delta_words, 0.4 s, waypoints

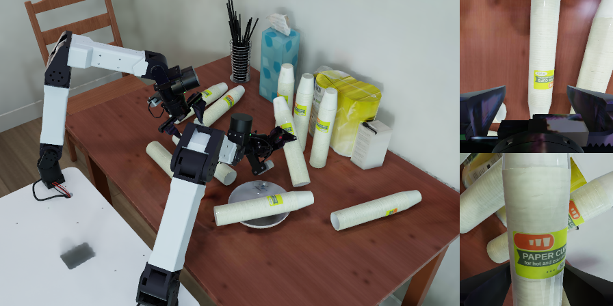R 176 861 1094, 90 22 38, 38 -81 -45, 46. L -119 853 1138, 31 94 12, -68 31 -67, 79. Camera 988, 0 64 77, 100 0 0

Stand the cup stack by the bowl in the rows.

R right 9 up 21 away 7 tipaway 18 cw 7 tipright 3 close 18 L open 1
